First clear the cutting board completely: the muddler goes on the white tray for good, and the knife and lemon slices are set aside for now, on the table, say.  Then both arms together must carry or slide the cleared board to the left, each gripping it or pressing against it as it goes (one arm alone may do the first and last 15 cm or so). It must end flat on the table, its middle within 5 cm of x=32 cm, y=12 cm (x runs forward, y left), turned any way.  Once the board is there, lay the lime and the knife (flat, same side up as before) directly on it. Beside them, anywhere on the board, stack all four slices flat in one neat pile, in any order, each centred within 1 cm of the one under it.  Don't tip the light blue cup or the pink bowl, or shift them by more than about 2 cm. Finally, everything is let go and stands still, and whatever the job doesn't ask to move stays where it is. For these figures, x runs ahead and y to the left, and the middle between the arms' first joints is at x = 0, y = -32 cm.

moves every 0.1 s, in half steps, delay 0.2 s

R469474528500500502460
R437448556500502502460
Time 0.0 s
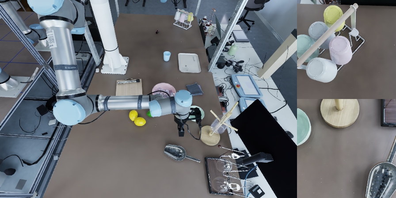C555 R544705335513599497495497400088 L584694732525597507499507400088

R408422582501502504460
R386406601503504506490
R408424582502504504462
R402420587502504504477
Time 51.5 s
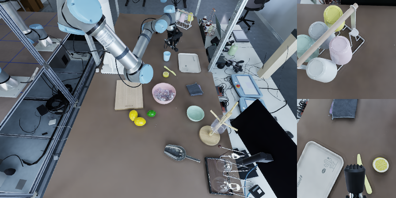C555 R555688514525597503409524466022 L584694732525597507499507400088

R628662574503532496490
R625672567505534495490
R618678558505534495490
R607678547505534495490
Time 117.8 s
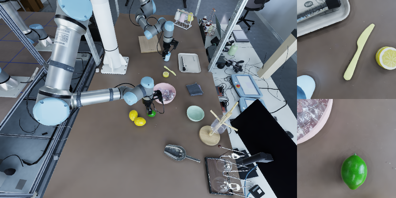C555 R494732384500600500525500403076 L538725527500600500457500410078

L483578385498510500500
L484560407498508498500
L485542433498506498500
L490526457
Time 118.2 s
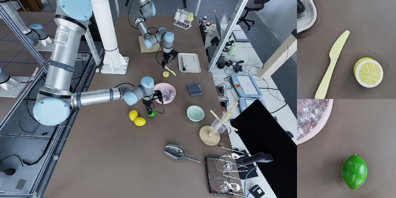C555 R494732384500600500525500403076 L536738509500600500452500412078

L495514474
L496506484
L499502490
L499498494
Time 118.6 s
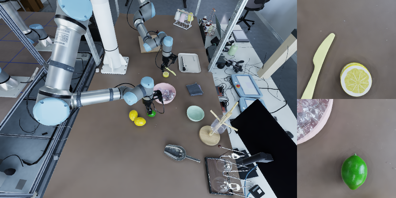C555 R494732384500600500525500403076 L535742504500600500451500413078

L499498496
L499498496
hold
hold
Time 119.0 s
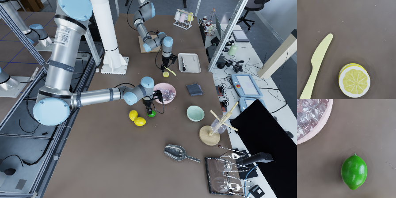C555 R494732384500600500525500403076 L535742504500600499450500413078

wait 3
L504508498
L511530489
L518556480
L523578473
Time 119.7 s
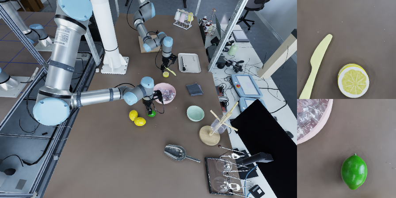C555 R494732384500600500525500403076 L535742503500600499450500413078

L523586473
L520574479
L512554486
L507532493
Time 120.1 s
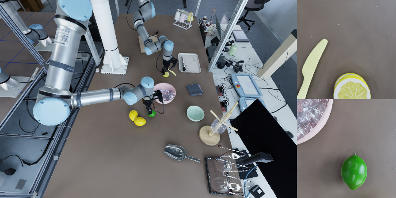C555 R494732384500600500525500403076 L538751500500600499450500413078

L503518496
L502508498
hold
hold
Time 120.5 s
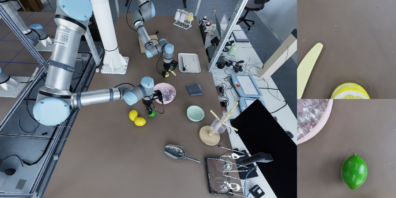C555 R494732384500600500525500403076 L539755499500600499450500413078

hold
hold
L500500500500500500467
L500500500500500500467
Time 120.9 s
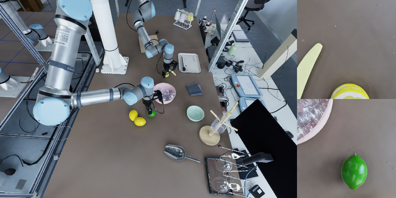C555 R494732384500600500525500403076 L539755499500600499450500413078

L500500500500500500467
hold
L500500500500500500482
L500500500500500500486
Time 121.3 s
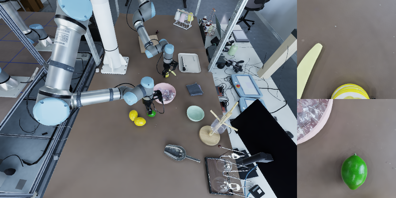C555 R494732384500600500525500403076 L539755499500600499450500413059

L500500500500500500486
L500500500500500500486
L500480500
L500460500
L490422530500498500490
L480392563502496502490
L469378603502492500490
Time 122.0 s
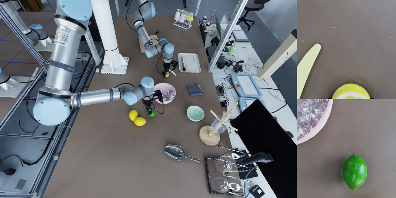C555 R494732384500600500525500403076 L538752498500600499450499413059

L456376631502490500490
L464406611500492500490
L459410624500492500490
L456412631500490500490
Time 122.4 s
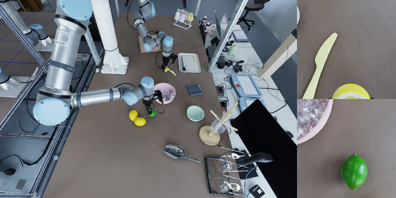C555 R494732384500600500525500403076 L534738509500600500453500412059

L450404645500490500490
L461424618500490500490
L457420624500490500490
L456416631500490500490
